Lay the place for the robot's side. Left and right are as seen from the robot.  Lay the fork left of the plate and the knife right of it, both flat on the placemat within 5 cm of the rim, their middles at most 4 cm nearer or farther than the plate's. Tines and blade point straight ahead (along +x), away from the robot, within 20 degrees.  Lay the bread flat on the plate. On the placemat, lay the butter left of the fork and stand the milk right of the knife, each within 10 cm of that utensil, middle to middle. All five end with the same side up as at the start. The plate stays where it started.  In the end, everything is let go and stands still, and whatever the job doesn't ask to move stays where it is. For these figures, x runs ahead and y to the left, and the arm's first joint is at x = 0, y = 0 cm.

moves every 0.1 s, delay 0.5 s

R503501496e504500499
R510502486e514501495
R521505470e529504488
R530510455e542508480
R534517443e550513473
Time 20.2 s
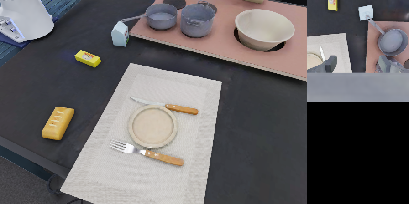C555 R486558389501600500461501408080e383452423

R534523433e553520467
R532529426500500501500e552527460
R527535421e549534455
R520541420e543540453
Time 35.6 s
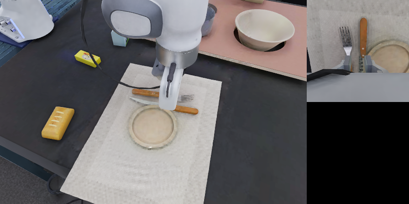C555 R510607331500600500523500597024e414491366

R505503497
R504503497
R505504496
R506505495
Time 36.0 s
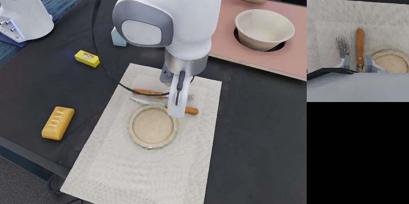C555 R515609328501600500524500597024e417496365

R507505495500501501500
R504503497
R502503498
hold
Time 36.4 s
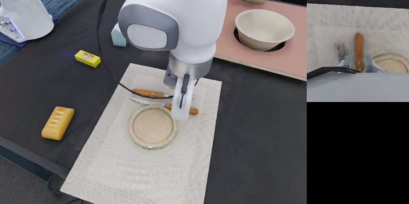C555 R517610327501600500525500597024e419498365

hold
hold
hold
R501507499500500500505
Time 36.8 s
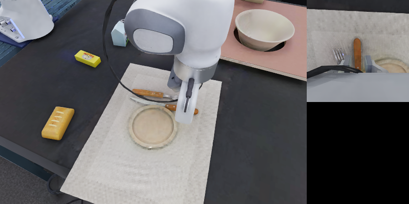C555 R519611326500600500525500597024e421501365

R501511499499500500505
R501512499
R501509500
R500506499
R500507499
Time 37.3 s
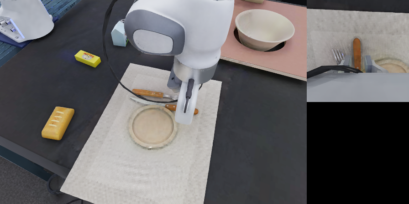C555 R518612326500600500525500597025e421501365

R501506499
R501505499
R501505499
R500504499500500500471
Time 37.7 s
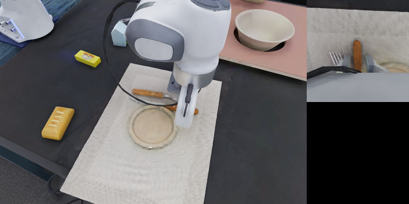C555 R519616326500600500525500597029e422504364

R500503499500500500471
R500500499500500500485
R500500500500500500485
R500500500500500500485
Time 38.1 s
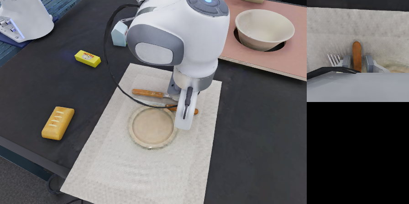C555 R519618326500600500525500597029e422505364

hold
R499490499500502500490
R498480499500503500490
R489472495500507500490
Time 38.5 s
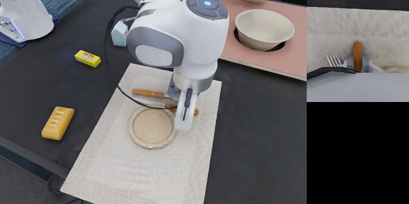C555 R519619326500600500526500597015e422505364

R480473492500510500490
R476480489500509500490
R478483490500509500490
R489491497500529500490
R497496502500548499490
R502501504500552500490
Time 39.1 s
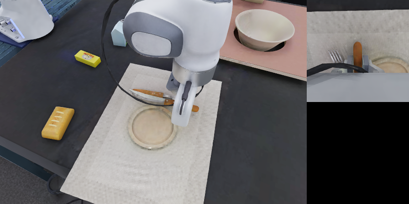C555 R516611324500600499533501594015e420500365

R501501502500552500490
R499499499499552500490
R499499500499552500490
R500500502500552501490
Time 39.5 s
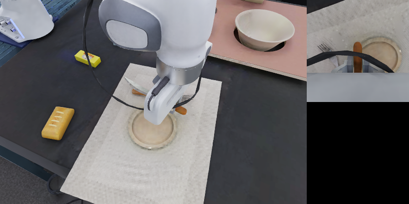C555 R509605320500600500564500577015e416493366

R500499501500553500490
R500499500499553500490
R499499500499552500490
R490498496500535500490
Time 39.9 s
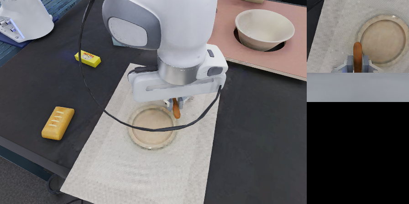C555 R510605320500600500600500506015e420491370

R480495489500519500490
R473497485500515500490
R475500487500515500490
R479505491500515500490
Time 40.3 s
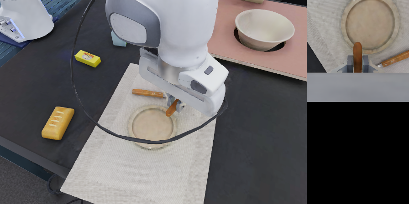C555 R510605321500600500572500431015e423490375

R478505489500515500490
R477504487500516499490
R477504488500516499490
R478505489499515500490
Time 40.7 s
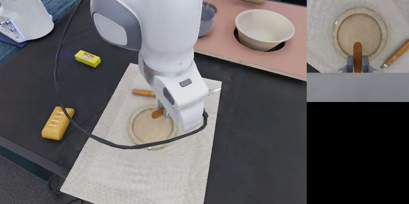C555 R502604316499600500546501411015e422487376

R478505489499515500490
R478505488500515500490
R477505488500515500490
R478506488500515500490
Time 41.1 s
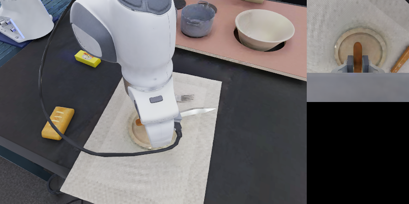C555 R493607311499600501523501403015e420486375

R479507489500515499490
R488504494500509499490
R489504494499508500490
R490505495500510500490
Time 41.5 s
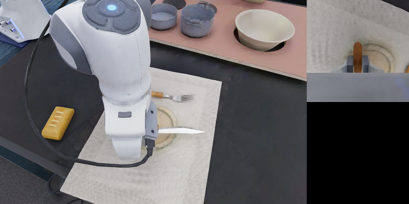C555 R483609305499600501500501400015e418485374

R487507493500509500490
R493505495500505499490
R498505498499505500490
R499506500500506500490
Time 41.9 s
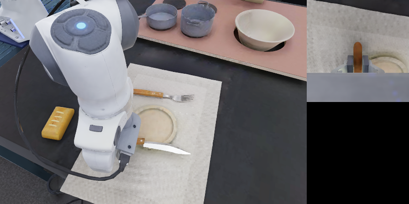C555 R476612301500600501483501402015e417486373

R497508499500506500490
R497507497500505499490
R498503497
R500503499
